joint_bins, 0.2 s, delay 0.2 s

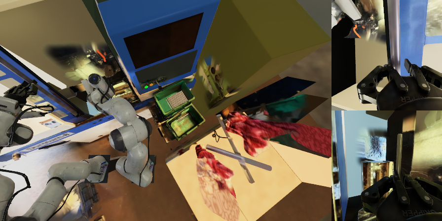R joints -29 34 61 -105 -30 146 105, 648 135 262, 29 36 -89, 83 37 42, 12. L joints -1 -49 11 -146 6 168 1, 484 313 628, 94 9 -34, -9 100 0, 38. Camera 157 -420 1206, 28 0 -96, 0 -100 0

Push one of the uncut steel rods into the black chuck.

148 131 114 136 113 137 145 0 128 128 128 128 128 128 128 110
